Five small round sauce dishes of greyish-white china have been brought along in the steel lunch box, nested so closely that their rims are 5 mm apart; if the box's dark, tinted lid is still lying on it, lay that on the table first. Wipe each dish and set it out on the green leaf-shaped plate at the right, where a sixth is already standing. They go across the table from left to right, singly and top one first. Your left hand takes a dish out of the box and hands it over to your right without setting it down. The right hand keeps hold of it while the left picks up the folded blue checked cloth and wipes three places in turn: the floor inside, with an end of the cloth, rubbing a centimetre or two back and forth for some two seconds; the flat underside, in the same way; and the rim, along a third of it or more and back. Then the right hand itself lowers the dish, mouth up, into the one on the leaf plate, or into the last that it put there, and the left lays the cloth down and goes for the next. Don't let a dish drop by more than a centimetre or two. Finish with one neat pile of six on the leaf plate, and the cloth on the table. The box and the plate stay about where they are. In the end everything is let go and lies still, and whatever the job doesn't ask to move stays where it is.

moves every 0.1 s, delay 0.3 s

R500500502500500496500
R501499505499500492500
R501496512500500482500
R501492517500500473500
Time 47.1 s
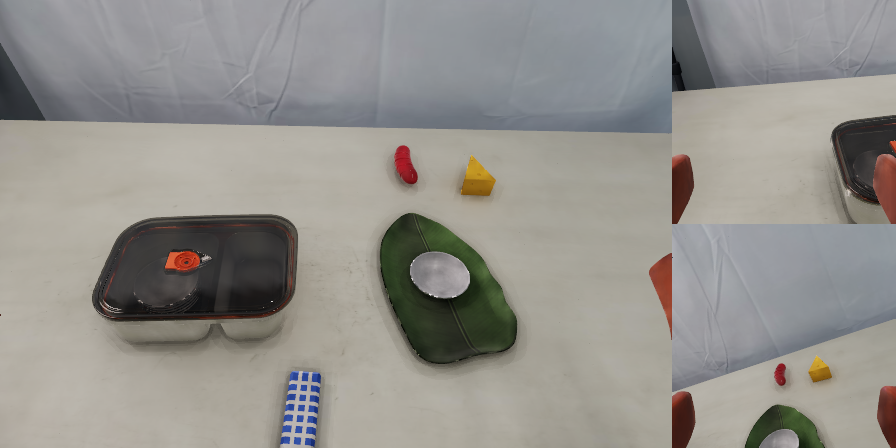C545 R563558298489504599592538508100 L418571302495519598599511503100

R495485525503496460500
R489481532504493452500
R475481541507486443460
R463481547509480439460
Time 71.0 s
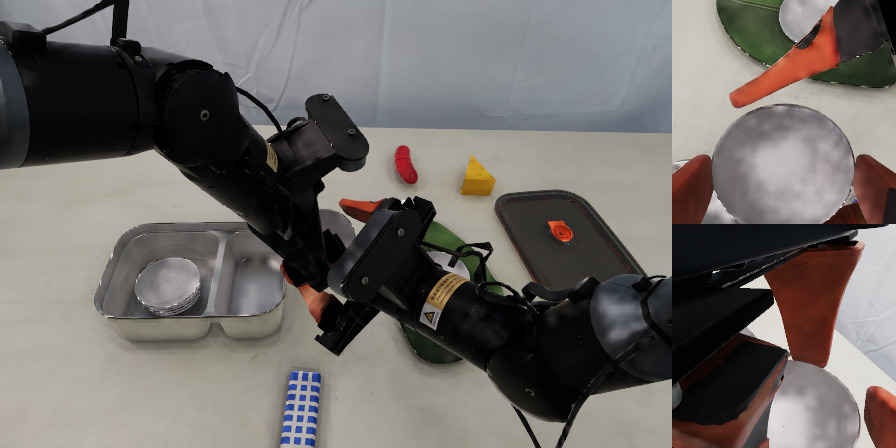C545 R494583330430522568558461572084 L495584329538587531544513411077

R501501498
R501501498
R501501498500499500485
R501501499500500499485
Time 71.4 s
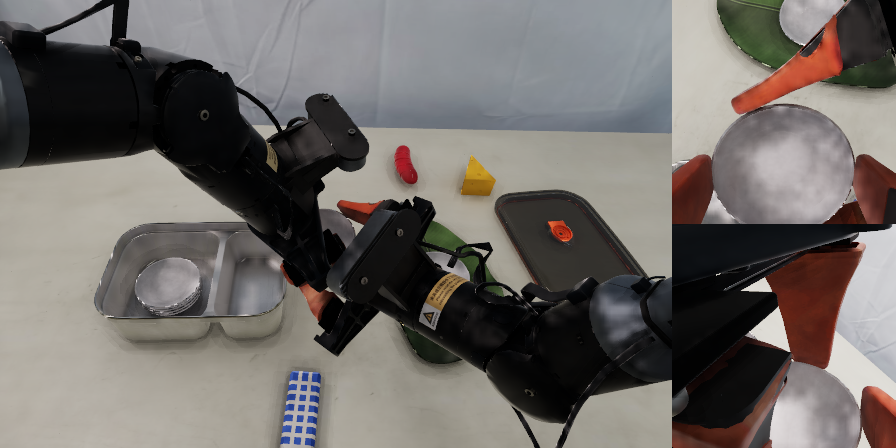C545 R494583329430521568558461572081 L495584329538587531544513411077

R501501499500500499488
R501501500500500500489
R501501499500500500489
hold
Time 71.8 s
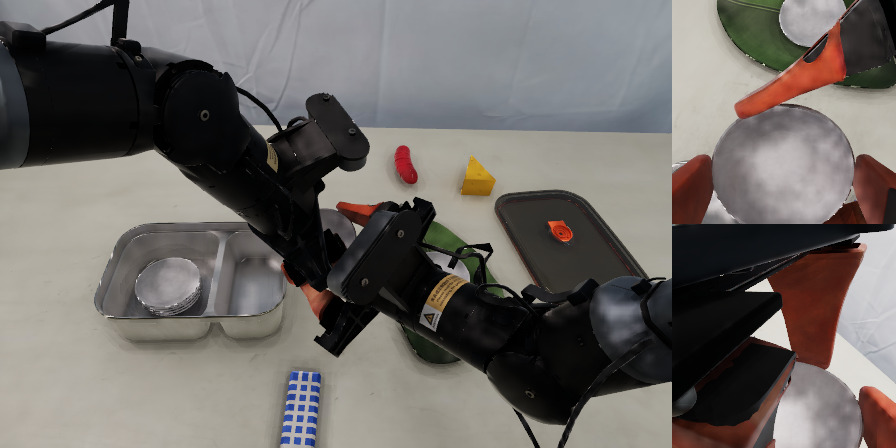C545 R494583329430521568558461572078 L495584329538587532544513411077

hold
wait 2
L499500500499500500514
L500500500499500500510
L500500500500500500506
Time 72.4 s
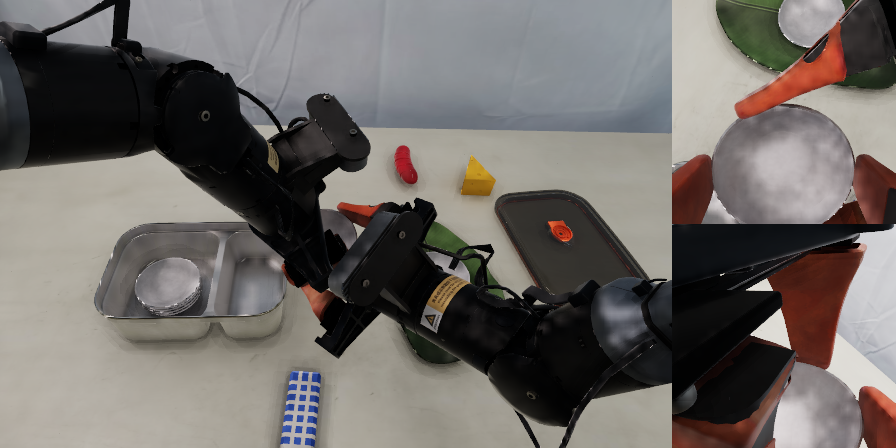C545 R494583329430521568558461572078 L496584329538587531544513411077

R499499501
R499498502
R499498501
R499498501 L500499499
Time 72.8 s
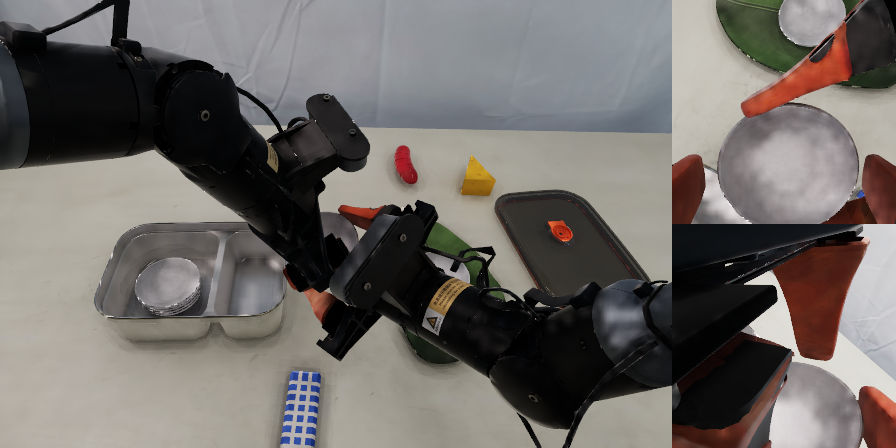C545 R495584329430522568558461572078 L495584329538587532544513411087

R499499502
R499499502 L497496499
R499499501 L495493499
R499499501 L488489503
L483486506
L477486506499497500500
L473487503498495500500
R502500502501499499490 L472493493496488500500
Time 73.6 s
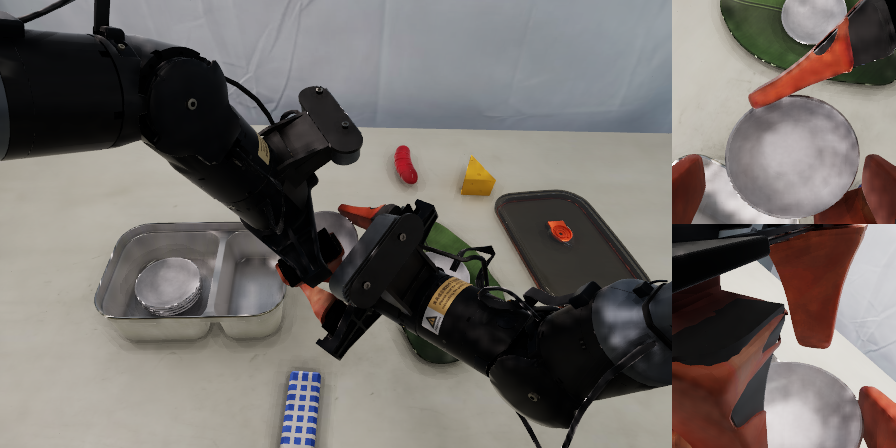C545 R495583329430521568558461572078 L493582329538587531544513411087

R505500504501499498490 L473500483494483500500
R511499509507497493490 L476510469491475501470
R516499512513495488490 L479517460490470502470
R521498515522492481490 L487521453488465502483
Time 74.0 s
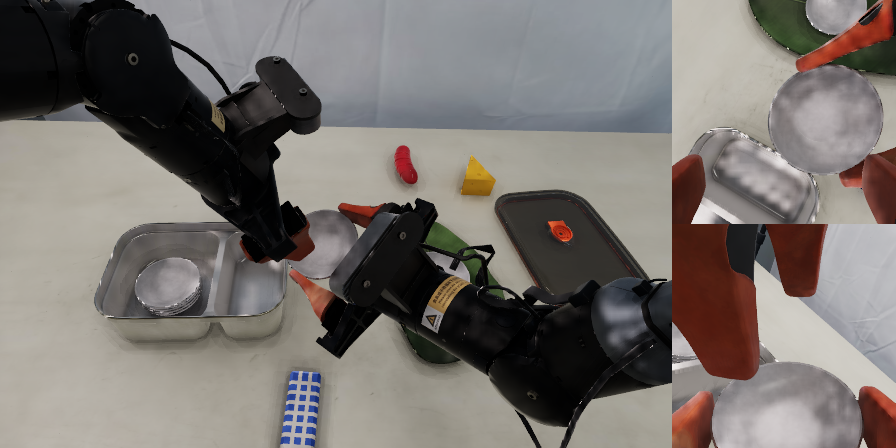C545 R495583329430521568558460572078 L485577330536587533551511415087

R523497517528490476490 L493522451488462502500
R524496518532488473490 L503521451489461502500
R525496518534487471490 L510521451489461502500
R523497516533487473490 L516520455490464502500
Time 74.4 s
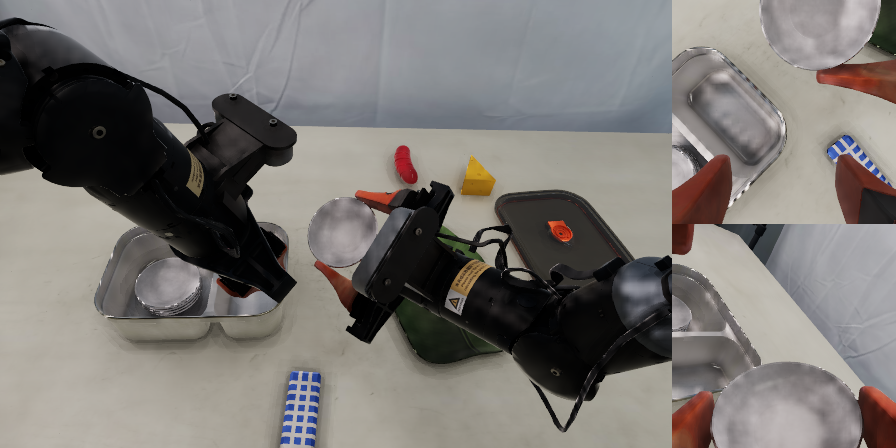C545 R501583334430522568547443567078 L480580317524591533576504435057

R520497514530488475490 L519520459490467503500
R514498510523491481490 L519521468493473503500
R509498506516493486490 L517522475495478502500
R504499502509496493490 L510522485497486502500
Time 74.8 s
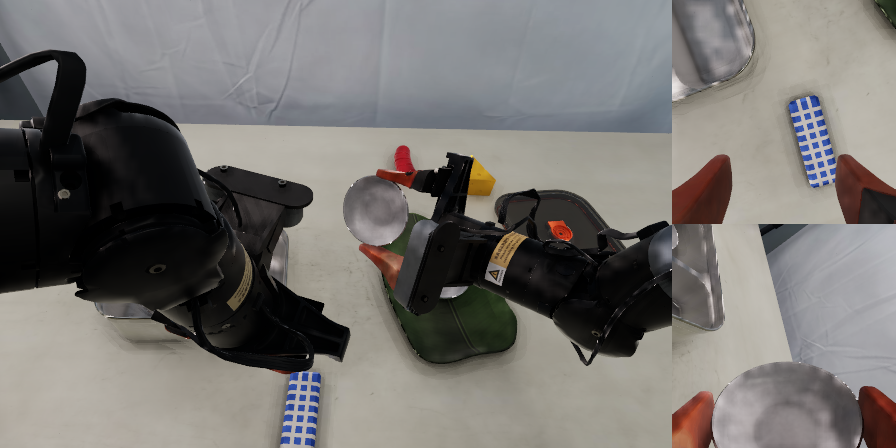C545 R510582341428520566516412545078 L484586301509595529595500470057

R502499500504497497490 L505521492499492502500
L502514498500496502500
L500510499
L500507500
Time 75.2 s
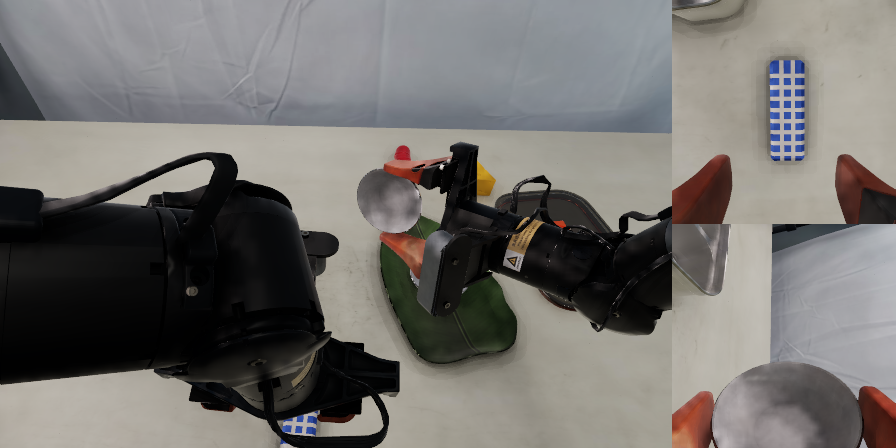C545 R513582344426520564500405530078 L489592293502597525600500492057

L499506500
L499506501
L499505501
L499505501
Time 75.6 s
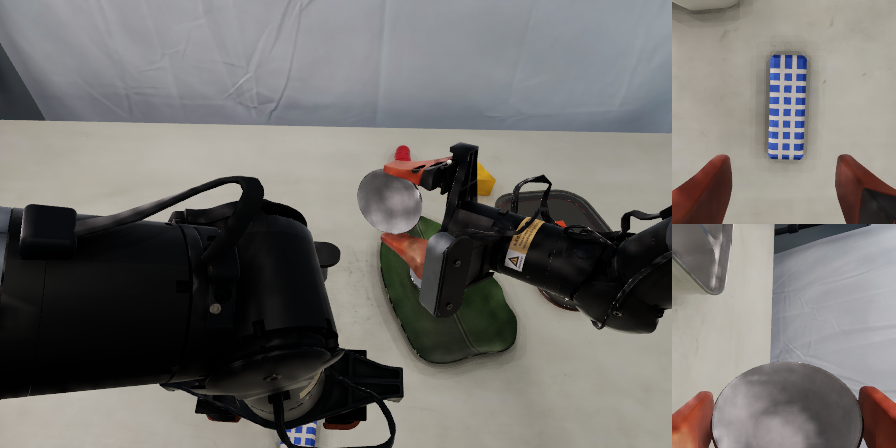C545 R513582344426520564499404529078 L489593292500597524600501495057

L499503500
hold
hold
hold
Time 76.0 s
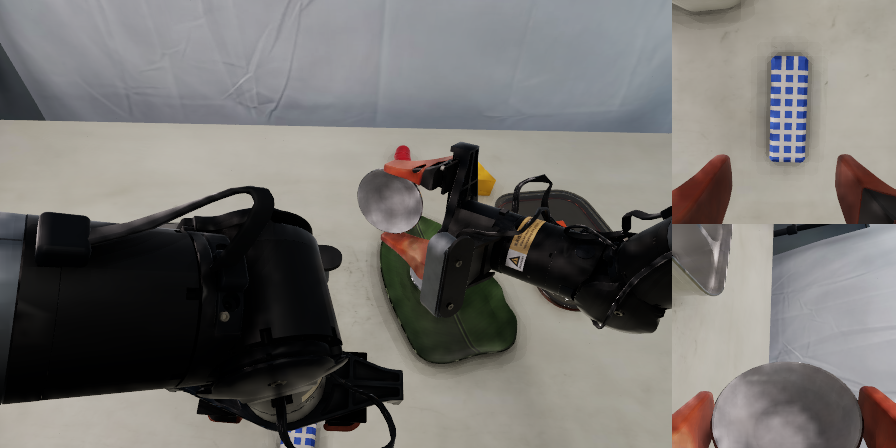C545 R513582343425520563499404529078 L489594293499597525600502495057

L501505500
L502509500500501500500
L503519500
L505527500500502500500
L504536500
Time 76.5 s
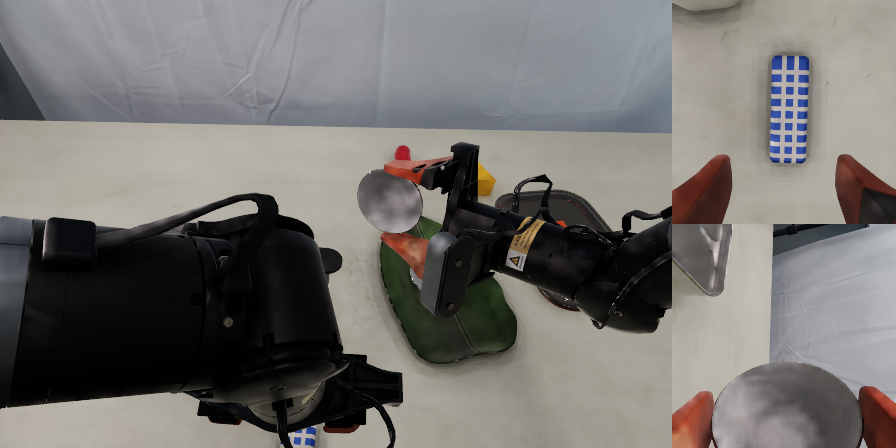C545 R513582343425520563499404529078 L489595293499597525600502494057

L503540500
L502540501
L502539501
L502531501
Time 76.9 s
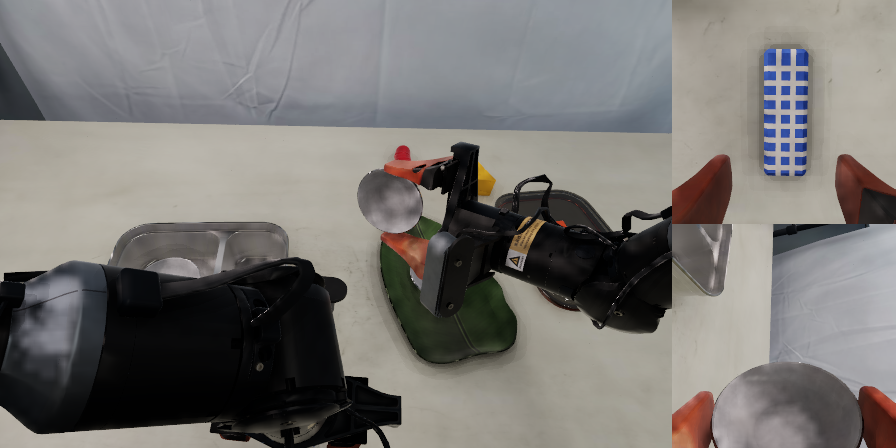C545 R513582343425520563499404529078 L490605292499597525600503493057

L502525500
L502514500
L501506500
hold
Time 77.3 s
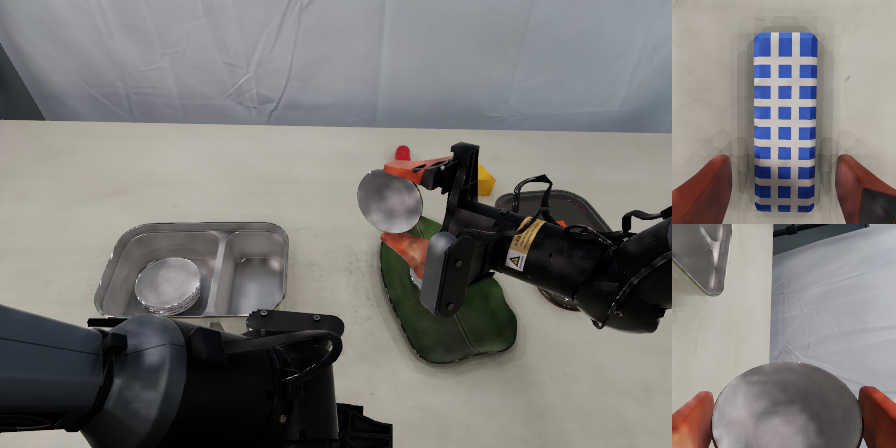C545 R513582343425520563499404529078 L490617293499597525600503493057

hold
L499502500499500500463
L499502500499500500463
L498501500499500500477
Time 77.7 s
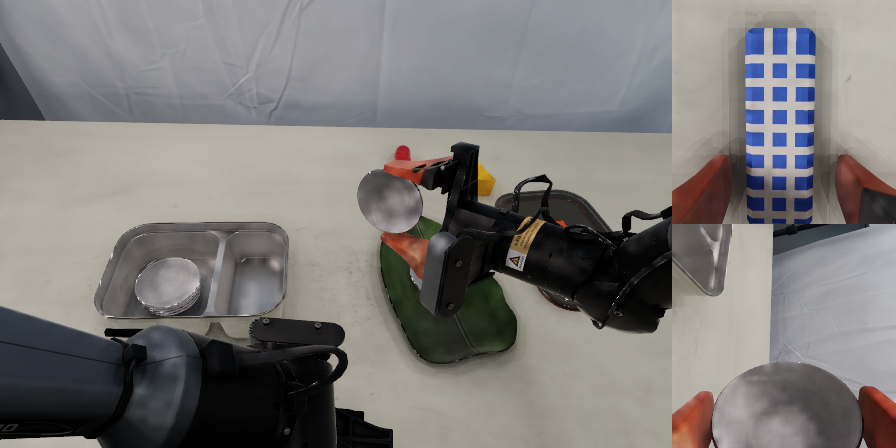C545 R513582343425520563499404529078 L490619293500597525600502493057

L498501500499500501487
L498501499500500501487
L498501499500500501488
hold
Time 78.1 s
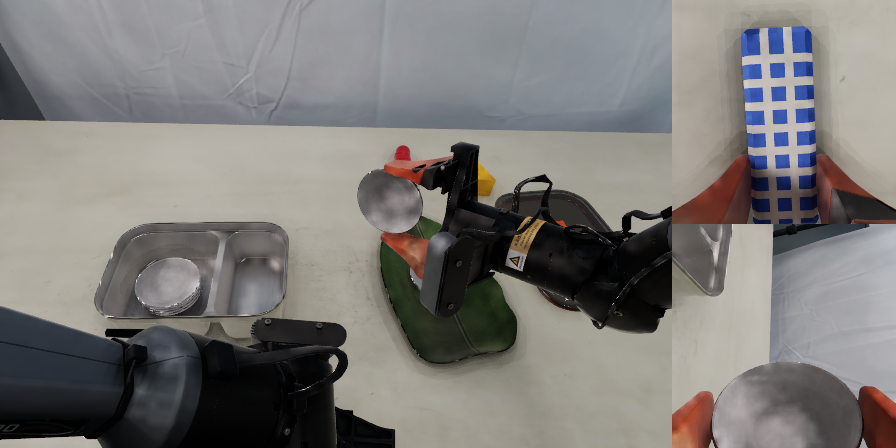C545 R513582343425520563499404529078 L491619293501597525600501492034

hold
L498496500
L498491500
L498477501500501500490
L498463502500503500490
L497448508500508499490
L497438513501513498490
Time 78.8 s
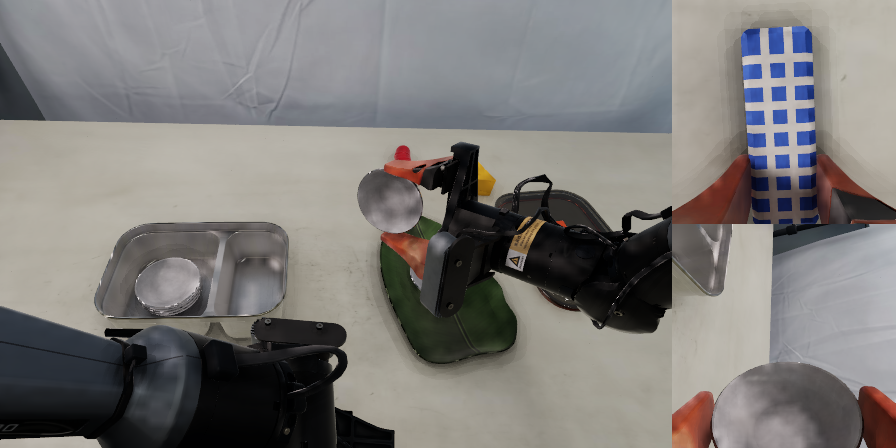C545 R513582343425520563499404529078 L490619292500597525600502492034

R496500498 L494433519501519498490
R493500496 L491432522501524498490
R485500491 L488437525500528498490
R479500487 L486442526500531499490
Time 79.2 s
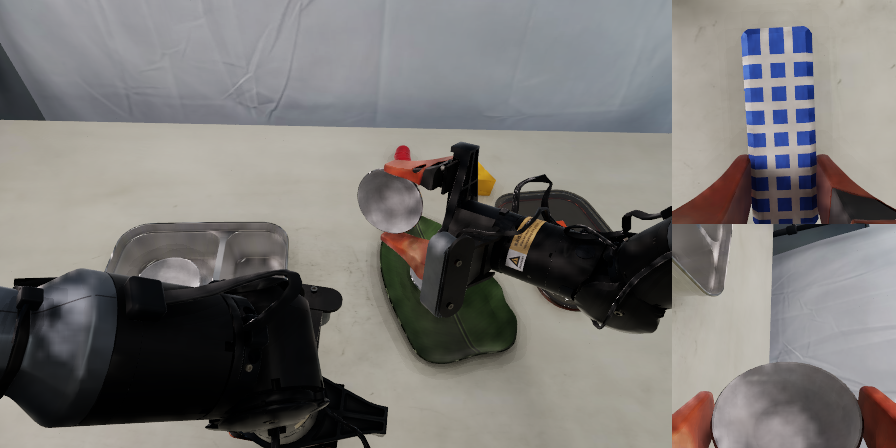C545 R513582343425520563499404529078 L488605295501597524598503483034

R473501483 L486455525501531499490
R471500482 L487464524501531498490
R472499483 L489476521501526498490
R474498484 L492483519501523497490
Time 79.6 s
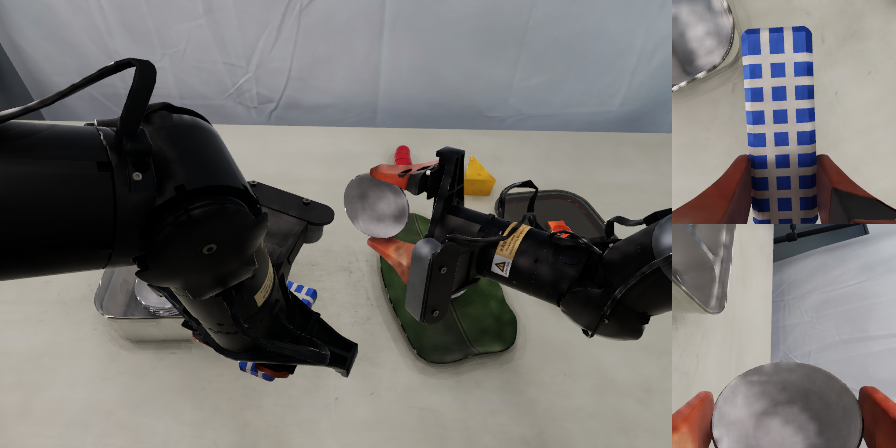C545 R508582341424520562499404529078 L483588303508598520589502455034

R481499487 L496487513502516497490
R487499490 L499489509502511497490
R494498494 L502489506502505497490
R499499497 L503490505502502497490
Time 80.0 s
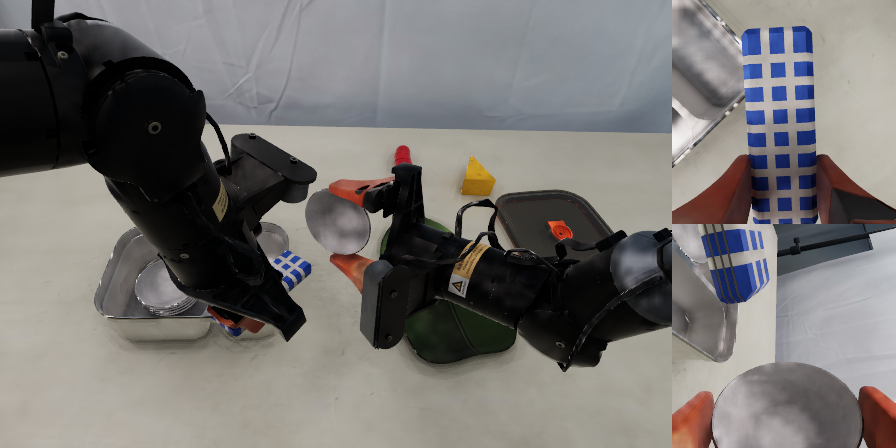C545 R498582335424520562499404529078 L479583309513598514573500432034

R501498498 L504490504502500498490
R501498498 L504490504502500498490
R501499498 L504490503502500498490
R501499498 L504491503502500498490
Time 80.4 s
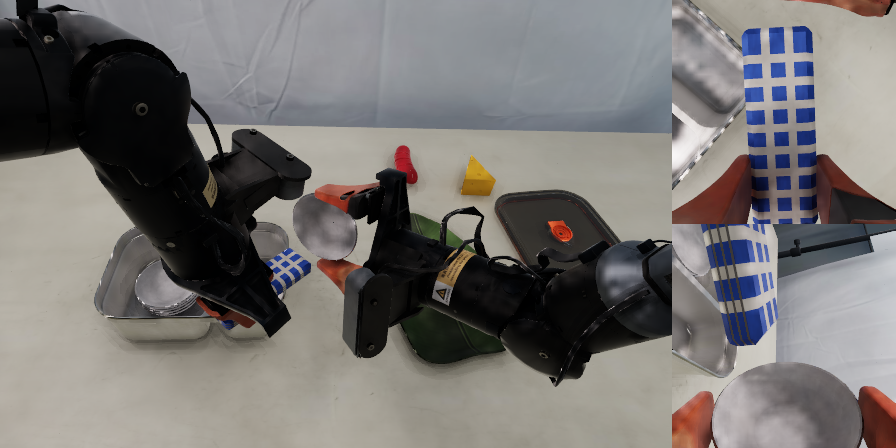C545 R495582334425520563499404529078 L478583310515598513568499427034

R500499498 L503493502
L502495501
L501496501
L500497500
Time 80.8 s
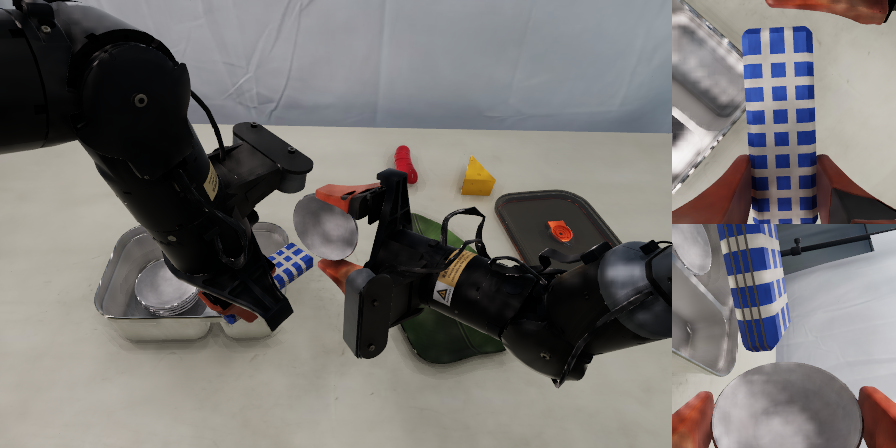C545 R496582334425520563499404529078 L479582310516598514568499427034

hold
hold
hold
hold
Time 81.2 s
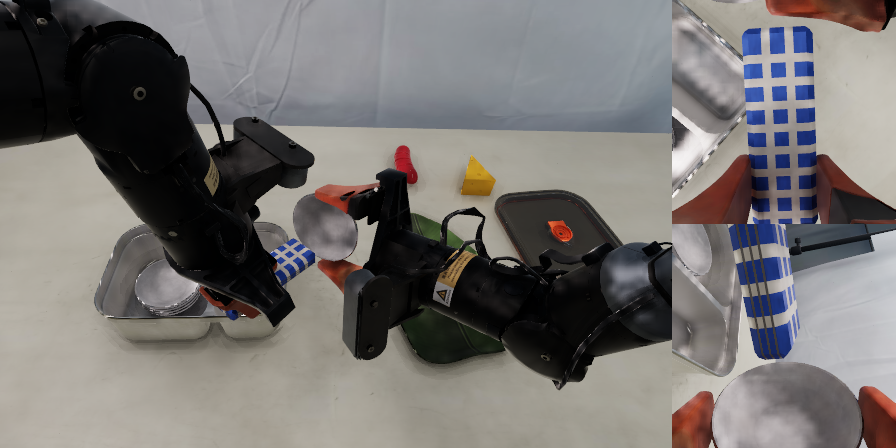C545 R495582333425520563498404529078 L479581311516598514568499427033

hold
L503502505
L506504510501501500490
L512507519501503500490
L516512526501503501490
L517512528501503500490
L516511525501503500490
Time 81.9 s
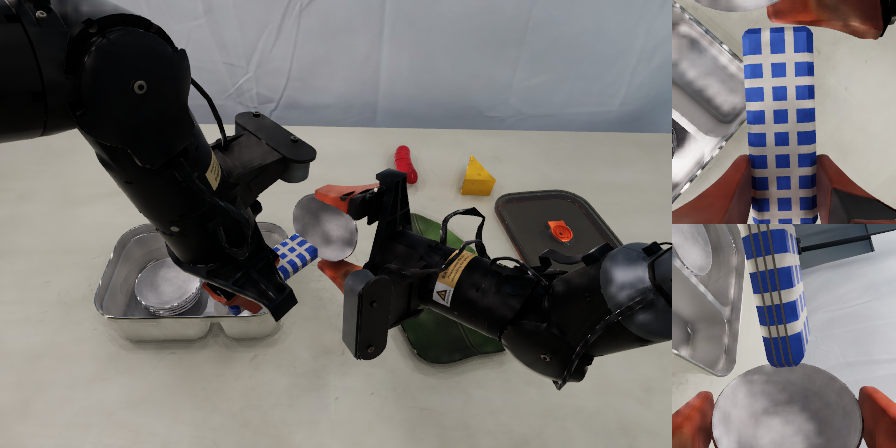C545 R495582333425520563498404529078 L480581312517598515568500427033

L511508518
L508506513
L505500509
L504496508
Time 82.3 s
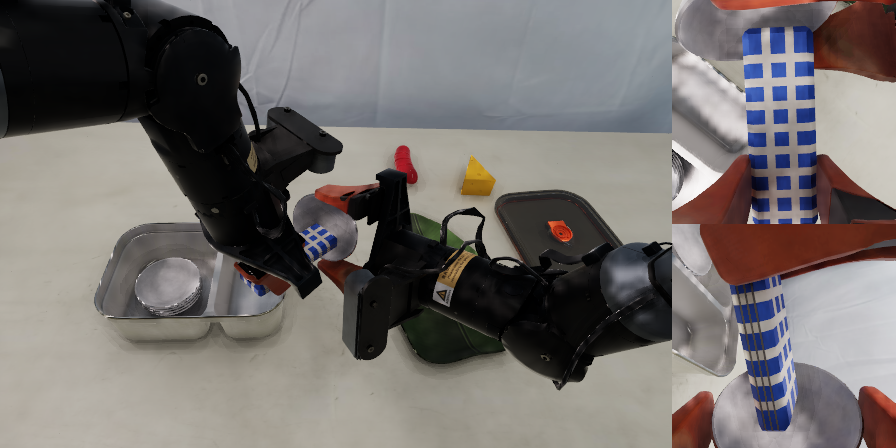C545 R495582333425520563498404529078 L484584319516598514565500424033

L502493506
L501493505
L500500503
L500508501
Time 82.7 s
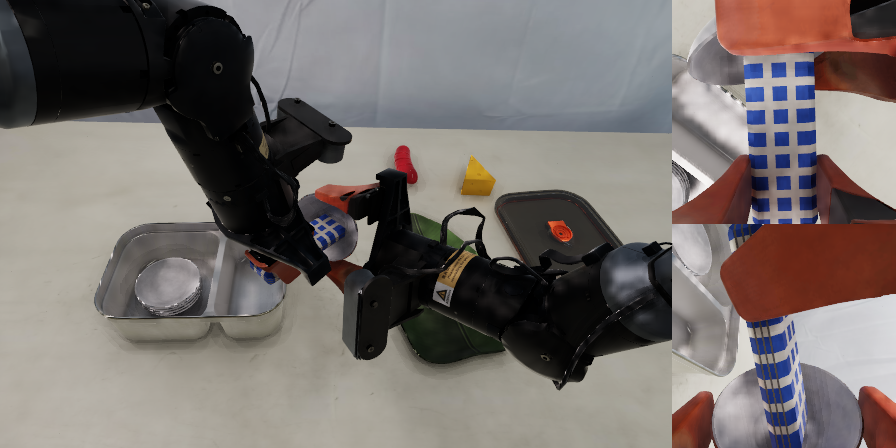C545 R495582333425520563499404529078 L486583322517597515565501424033

L500513499
L500516498
L501518498
L501517498
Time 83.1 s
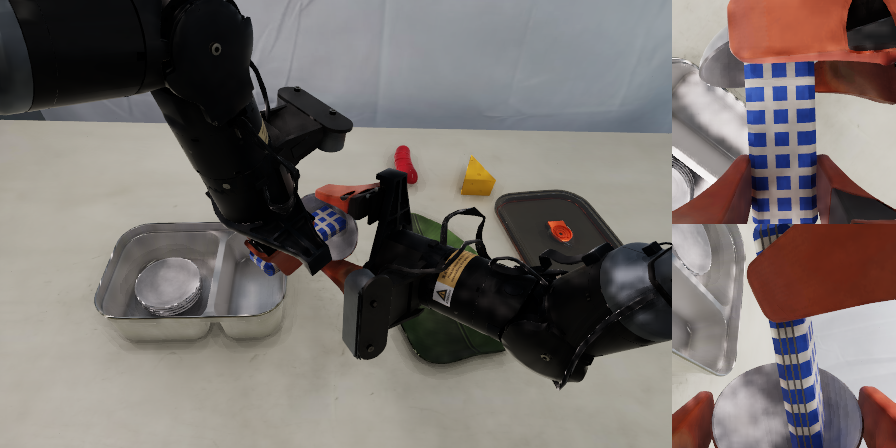C545 R495582333425520563499404529078 L486581322517597515565501424033

L502510500
L502502501
L502497502
L502494503
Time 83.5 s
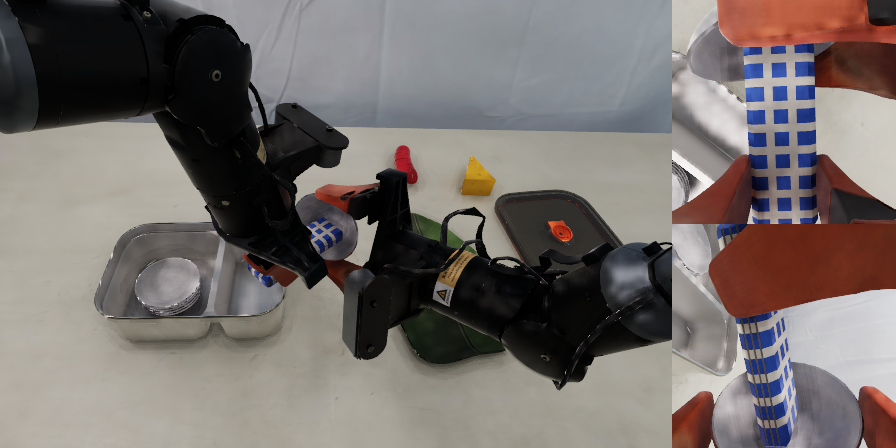C545 R495582333425520563499404529078 L485584322517597515565501424033

L502492504
L502492504
L502500502
L501507500
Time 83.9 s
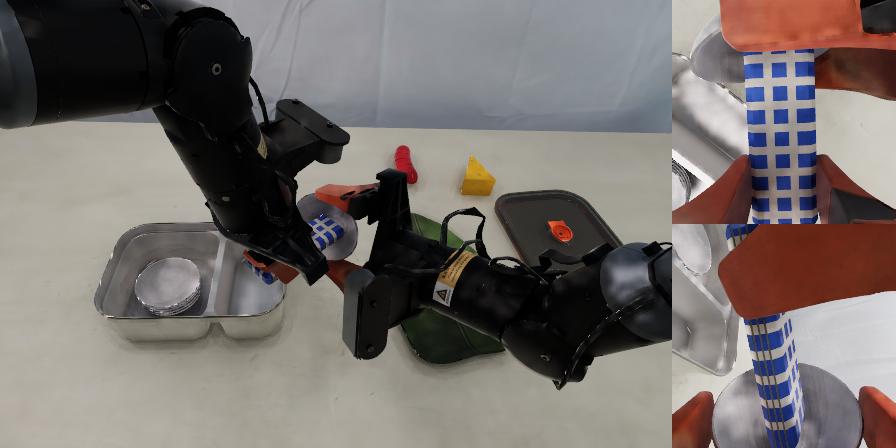C545 R495582333425520563499404529078 L486583322517597515565501424033

L500513499
L500516498
L501518498
L501517498
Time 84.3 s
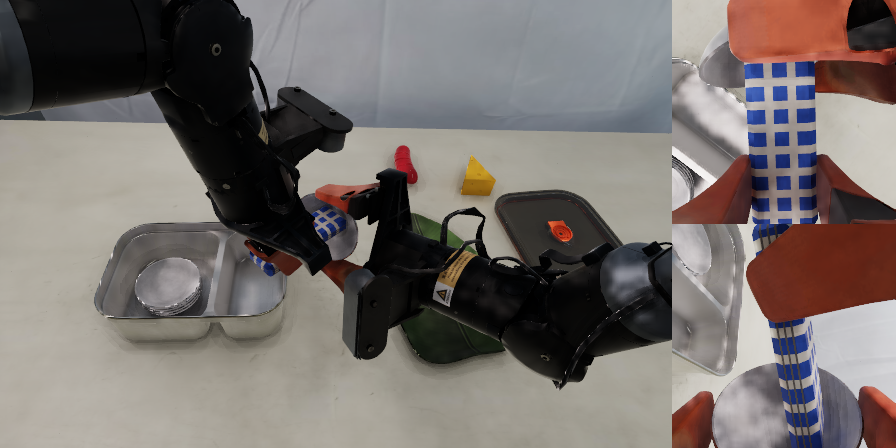C545 R495582333425520563499404529078 L486581322517597515565501424033

L502509500
L502502501
L502497502
L502494503
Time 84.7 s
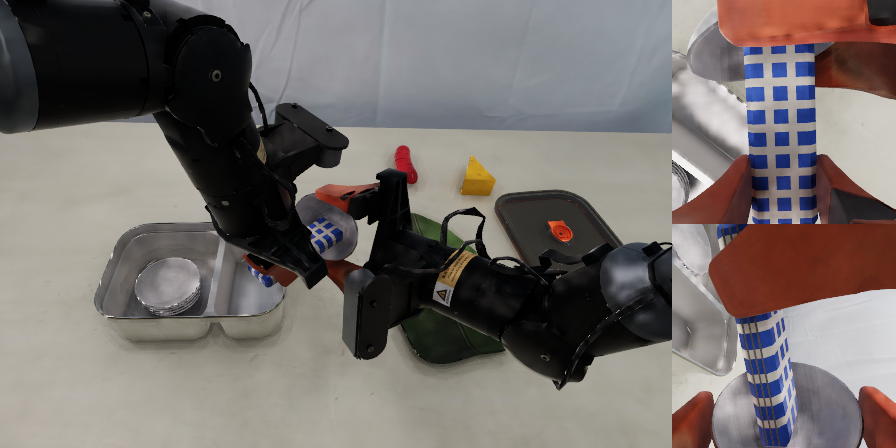C545 R495582333425520563499404529077 L485584322517597515565501424033

L502492504
L502492504
L501496503
L501500502
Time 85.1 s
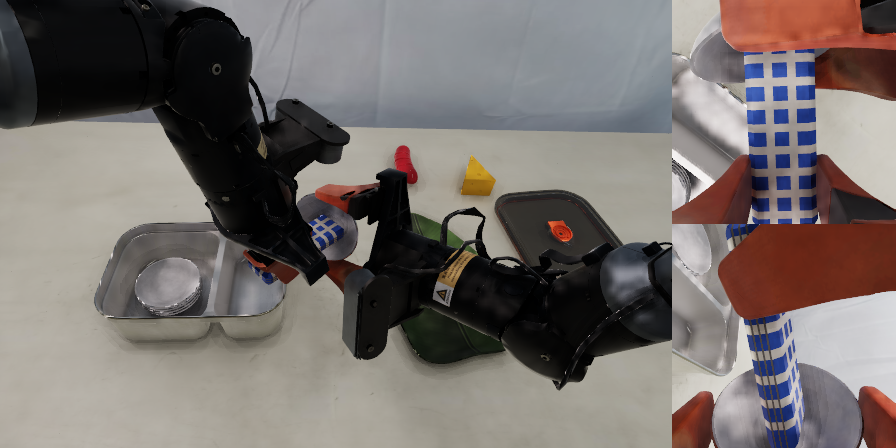C545 R495582333425520563499404529077 L486583322517597515565501424033

L500503502
L500504501
L500504501
L500504501
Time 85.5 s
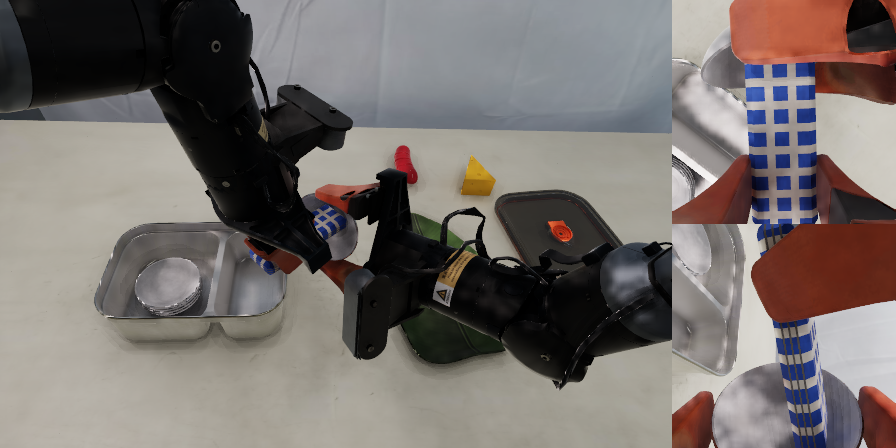C545 R495582333425520563499404529077 L486580322517597515565501424033

L500504501
L500503501
L500502501
hold
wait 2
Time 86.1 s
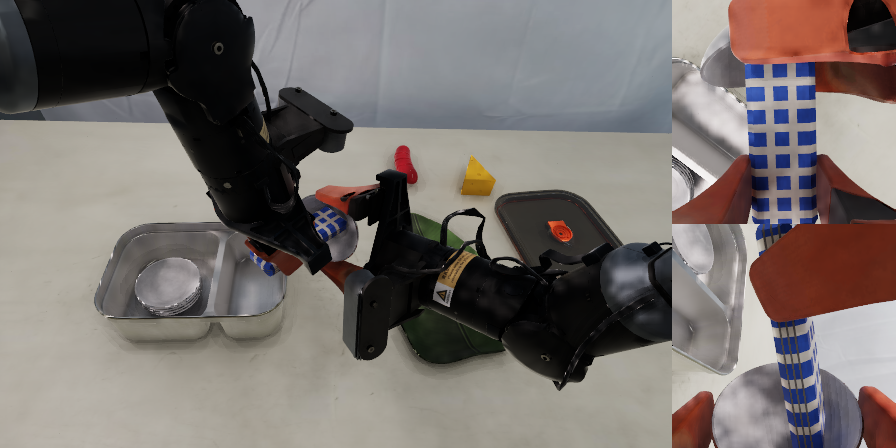C545 R496582333425521563498405530077 L486581322517598514565500424033

L497502498501499499490
L493503494
L484506486503500497490
L478506479504500496490
R500500500496502503490 L473506473505500494490
R500500500492502506490 L472507471506501494490
R501501500481505515490 L475506474506501494490
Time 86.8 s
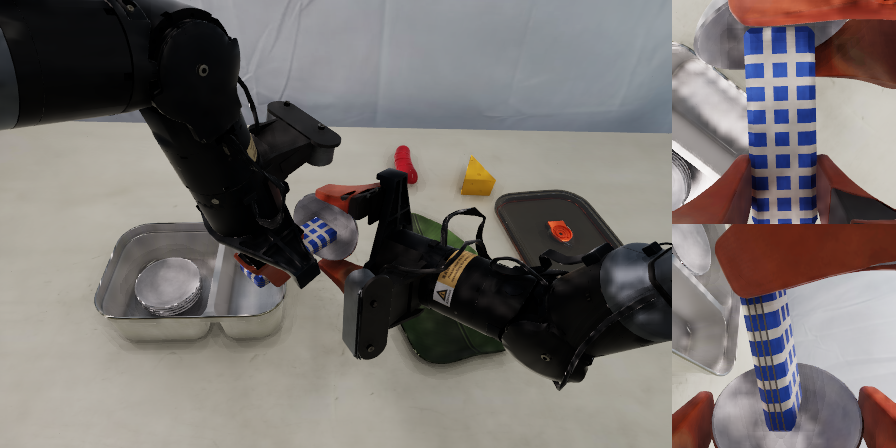C545 R496582333425520563499404529077 L482584320517597515565500424033

R502501501472507522490 L478505477506501495490
R502501501460510532490 L486502486504500496490
R502501501453511539490 L493500492503500497490
R502501501444513546490 L498499496
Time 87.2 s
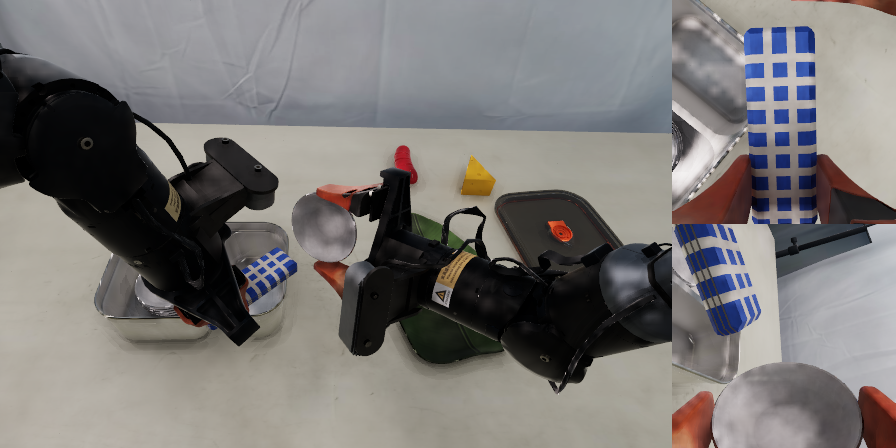C545 R495582333425520563508408539077 L473587311522596519565500424033

R502501501439515550490 L500498498
R502503502434515553490 L500498498
R502504502432516554490 L500497498
R502504502434515553490 L500498498
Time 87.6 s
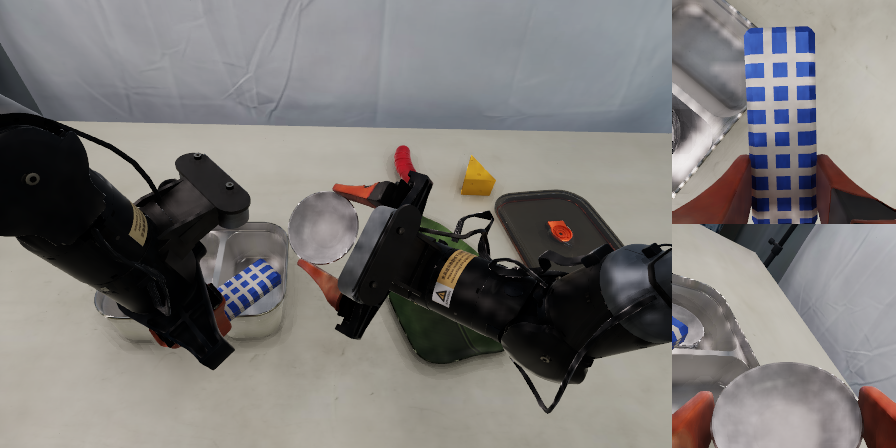C545 R495581333424519562548451573077 L470588309524595522566501424033

R502504501436515551490 L500498498
R502504501442513546490 L501499500
R501504501448512541490 L502499501
R502504501458510533490 L507499506
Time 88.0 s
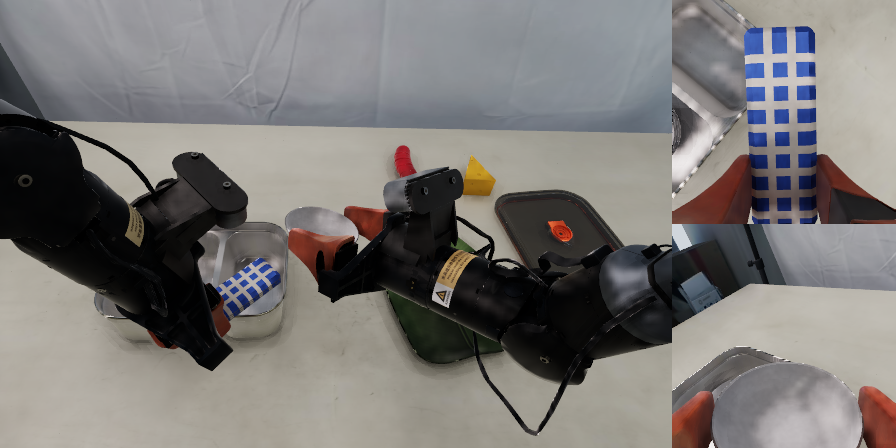C545 R495581333424519562564541565077 L470587308525594522566501424033

R502504501466508526490 L512498512
R502504501479506516490 L518497518
R502504501488504508490 L522497520
R502504501494502503490 L521498518
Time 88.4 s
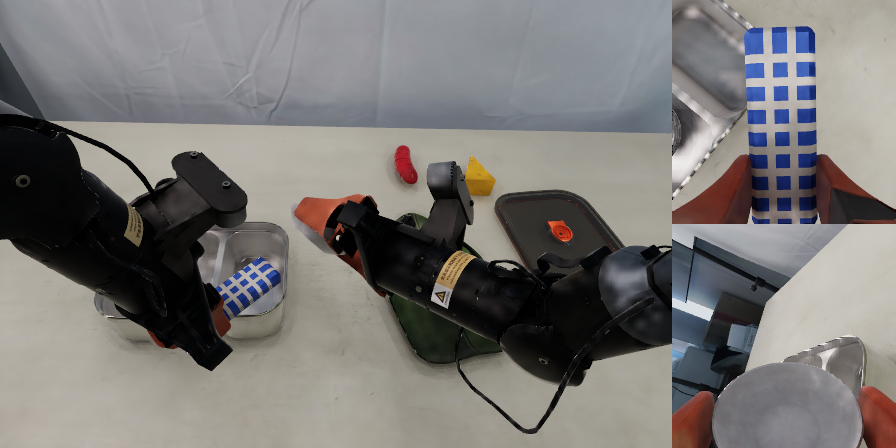C545 R495581333424518562538590521077 L471587309525594523565501424033

R502504501497501501490 L518498515
R502504501 L512499510
R502504501 L508500507
R502504501 L504501503
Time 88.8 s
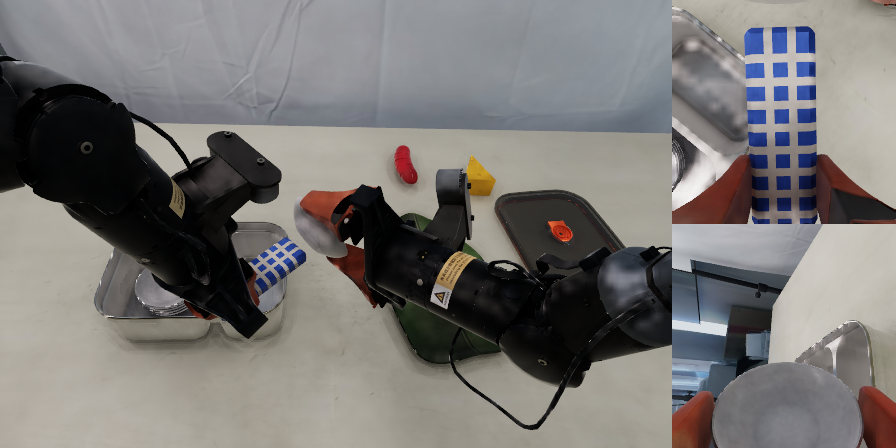C545 R495581333424518563528596506077 L477586315526594523565501424033

R501504501 L502501502
R501503501 L502500501
R501503501 L502500501
R500503501 L502500501
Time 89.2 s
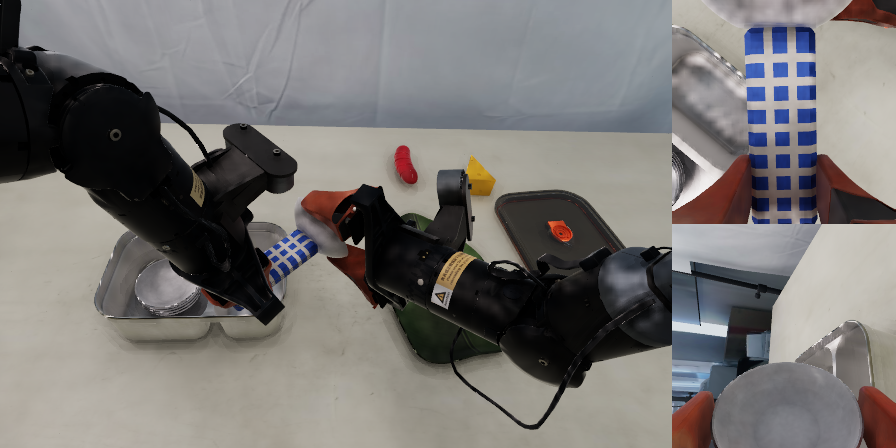C545 R495581333424518563528596506077 L479586317526594523565500424033

R500502501 L502500501
hold
hold
hold
hold
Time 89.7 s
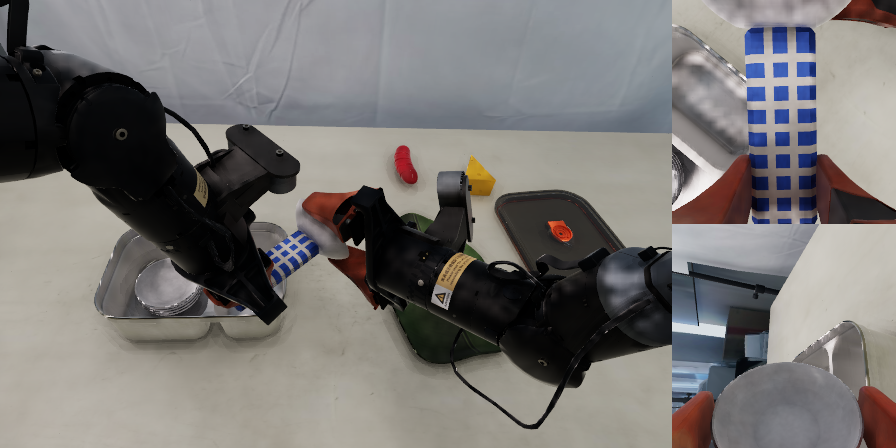C545 R495582333425519563528596505077 L479586317525594522565500424033

hold
L502503501
L503507501
L504509501
L504511502
L501506501
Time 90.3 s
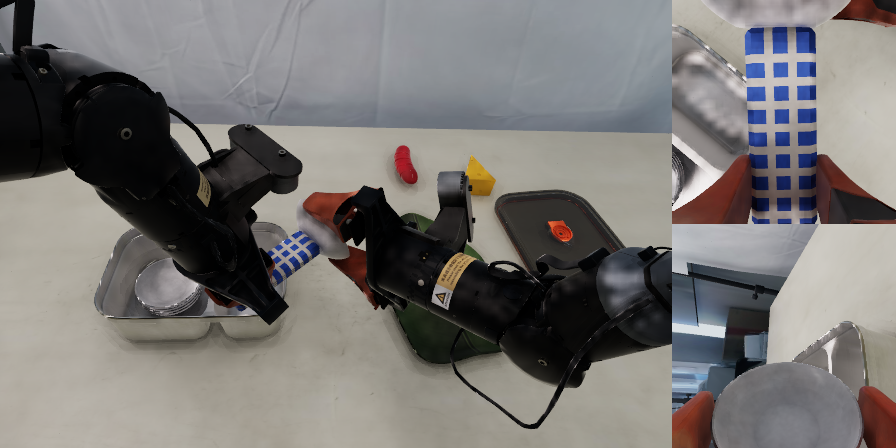C545 R495582333425519563528596505077 L479586317525594522565501424033

L499499501
L497494500
L496491500
L495488500
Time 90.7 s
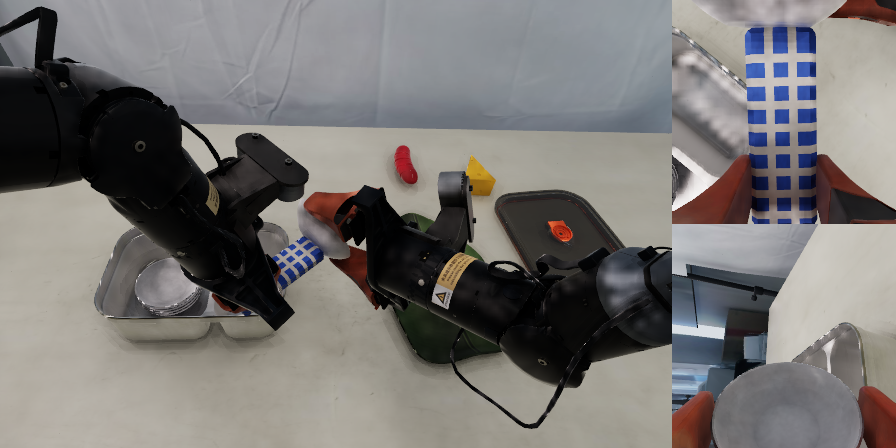C545 R496582333425519563528596505077 L480588317524595522565501424033

L495486500
L497492500
L499499501
L500504502
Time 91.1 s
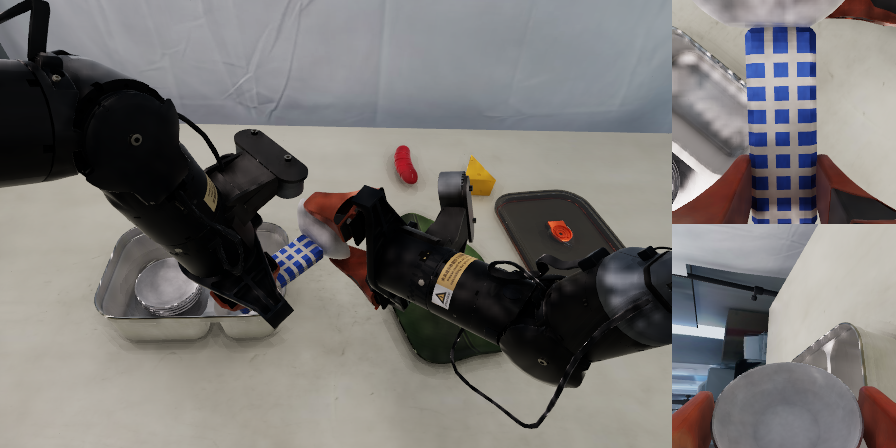C545 R496582333425519563528596505077 L480587317524595521565500424033

L501507502
L501510503
L502513503
L501506502
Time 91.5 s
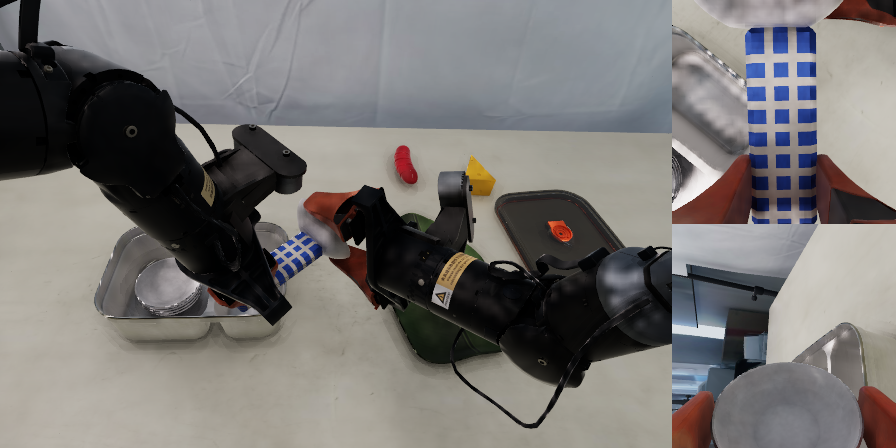C545 R496582333425519563528596505077 L480586317524595521565500424033

L499499501
L497494500
L496491500
L495488500
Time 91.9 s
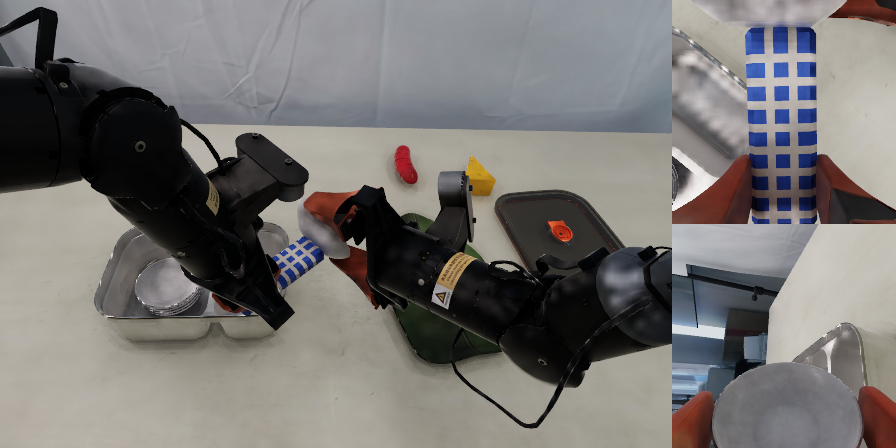C545 R496582333425519564528596505077 L480588317524594522565501424033

L495486499
L497492500
L498499501
L500504502
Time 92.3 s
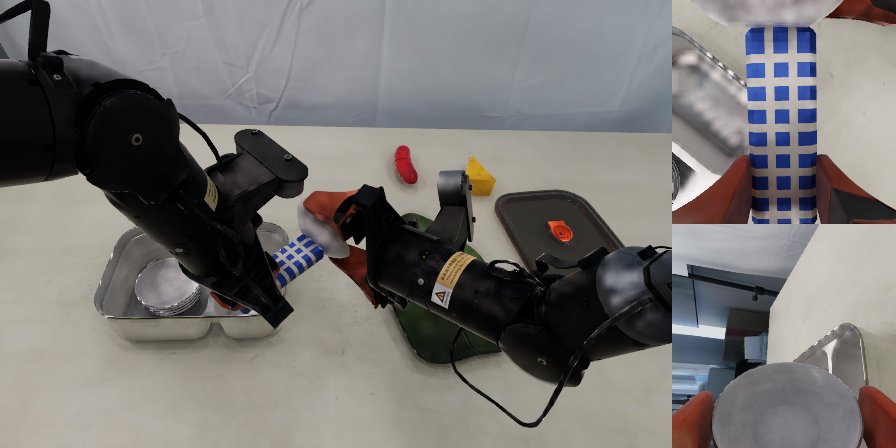C545 R495582333425519564528596505077 L480587317524595521565500424033

L501507502
L501510503
L502513503
L497510498
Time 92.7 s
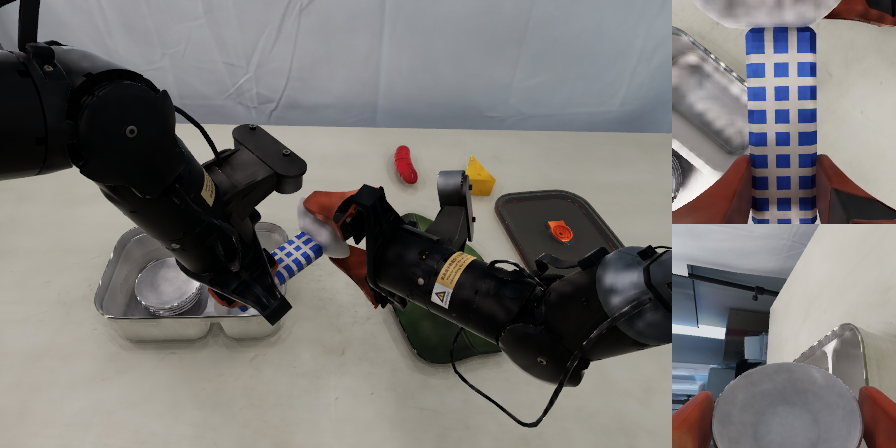C545 R495582333425519564528596505077 L480586317524595521565500424033

L493507494
R500500499501500498490 L484504486
R501500500502500498490 L477501479
R502500500511498490490 L475496481
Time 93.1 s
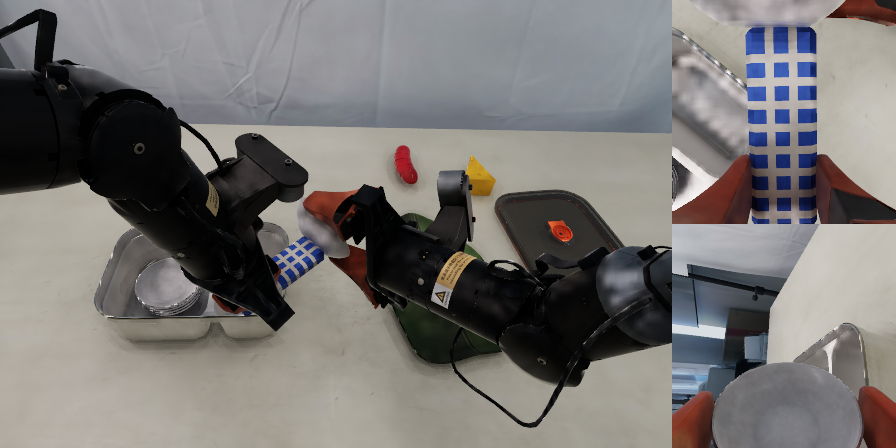C545 R495582333425519563528596505077 L480589317525594522565501424033

R502500501520496483490 L476493486
R502500501533493472490 L480489494
R502500501542491465490 L483488498
R502499501551490459490 L486488500
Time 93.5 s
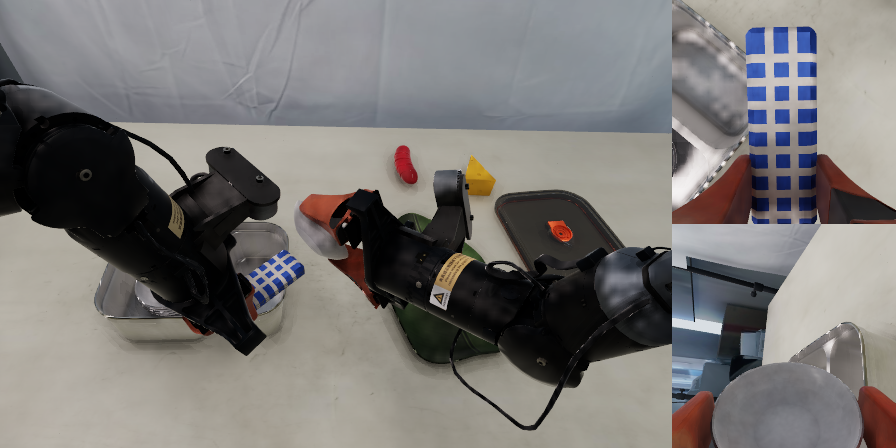C545 R495582333425519563533594512077 L475588312525594523565501424033

R502499502555489455490 L488485502
R503499502555488455490 L491487502
R503499502553489457490 L492490500
R503499502544491464490 L496495500
